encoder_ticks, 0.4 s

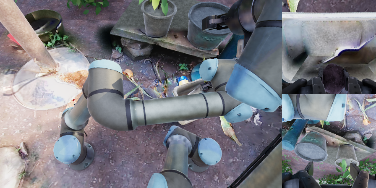R joints 64 -131 75 -78 -76 -24, 258 -231 683, 71 -6 -70, -4 99 -13, 73. L joints 7 -57 54 -82 -72 -106, 302 -337 280, 30 13 -95, -38 92 0, 39. Camera -149 1 986, 50 -1 -87, 1 -100 2
2782,554,2898,1163,1185,1772,73,2128,1399,2658,1117,1232,847,39

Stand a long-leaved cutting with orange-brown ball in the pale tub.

2782,554,2898,1163,1185,1772,73,2129,1398,2694,1082,1232,847,0
